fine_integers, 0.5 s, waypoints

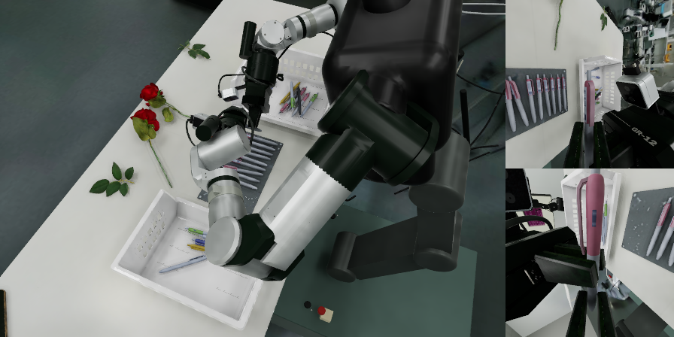R 262 -4 236, -15 84 -52, -2 -53 -85, 10. L 306 9 234, 18 -80 -58, -2 -59 81, 9. Camera 38 609 1007, 19 -52 -84, -94 -35 0
26157,-446,23575,-21219,-708,1675,962,30644,855,23436,21941,756,2068,945

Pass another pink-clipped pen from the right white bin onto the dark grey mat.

26110,-890,23975,-21216,-700,1681,2462,30708,753,23463,21916,754,2064,0
